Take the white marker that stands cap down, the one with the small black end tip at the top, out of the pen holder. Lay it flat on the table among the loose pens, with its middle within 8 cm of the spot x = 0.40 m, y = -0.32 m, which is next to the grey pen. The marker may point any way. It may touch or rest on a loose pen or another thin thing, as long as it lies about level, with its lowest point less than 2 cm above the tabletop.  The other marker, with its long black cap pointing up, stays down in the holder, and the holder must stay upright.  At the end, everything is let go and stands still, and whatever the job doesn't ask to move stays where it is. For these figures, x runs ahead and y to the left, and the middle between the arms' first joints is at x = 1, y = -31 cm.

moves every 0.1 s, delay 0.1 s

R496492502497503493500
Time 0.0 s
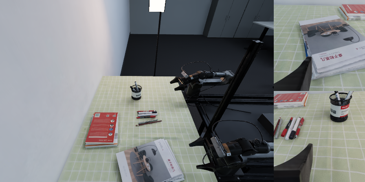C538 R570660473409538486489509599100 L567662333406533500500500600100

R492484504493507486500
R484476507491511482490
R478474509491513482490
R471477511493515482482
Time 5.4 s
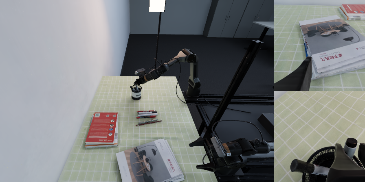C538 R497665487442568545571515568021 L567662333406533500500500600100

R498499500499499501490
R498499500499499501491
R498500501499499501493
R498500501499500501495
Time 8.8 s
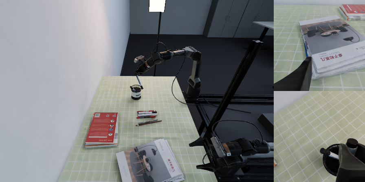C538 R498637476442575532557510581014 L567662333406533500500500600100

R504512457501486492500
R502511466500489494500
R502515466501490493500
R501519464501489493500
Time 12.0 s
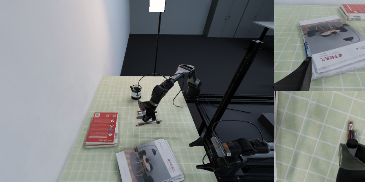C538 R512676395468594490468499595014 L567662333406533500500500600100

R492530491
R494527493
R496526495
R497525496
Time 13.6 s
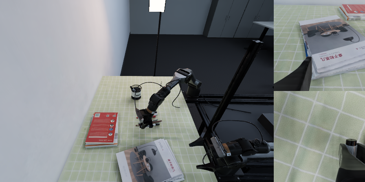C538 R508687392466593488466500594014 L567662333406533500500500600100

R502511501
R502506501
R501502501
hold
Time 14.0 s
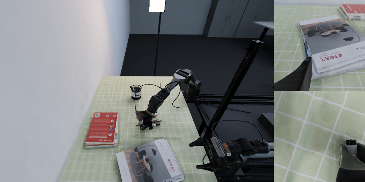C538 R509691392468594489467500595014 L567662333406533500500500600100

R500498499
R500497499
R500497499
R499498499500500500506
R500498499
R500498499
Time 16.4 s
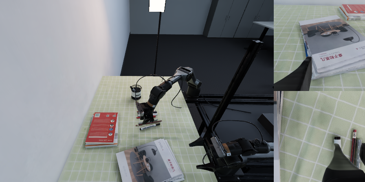C538 R509674393467594489468500595030 L567662333406533500500500600100

R501497500
R501498500
R501498500
hold
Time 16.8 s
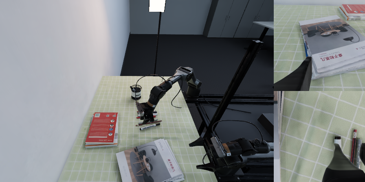C538 R509673392467594488468501595030 L567662333406533500500500600100

hold
hold
hold
hold
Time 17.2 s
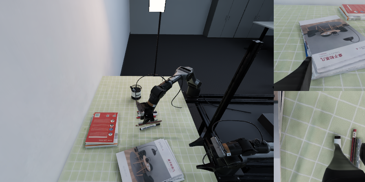C538 R509673393467594488468500595030 L567662333406533500500500600100

hold
hold
hold
hold
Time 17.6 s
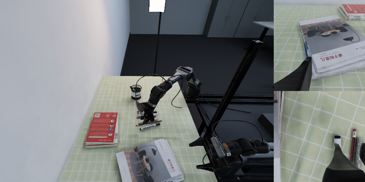C538 R509673393467594488468500595030 L567662333406533500500500600100

hold
hold
hold
hold
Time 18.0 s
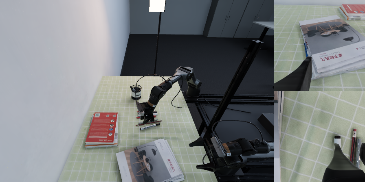C538 R509673393467594488468500595030 L567662333406533500500500600100

hold
hold
hold
hold
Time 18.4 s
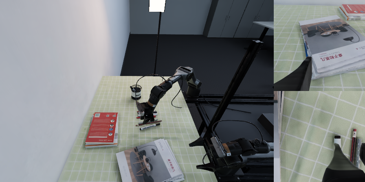C538 R509673393467594488468500595030 L567662333406533500500500600100

done
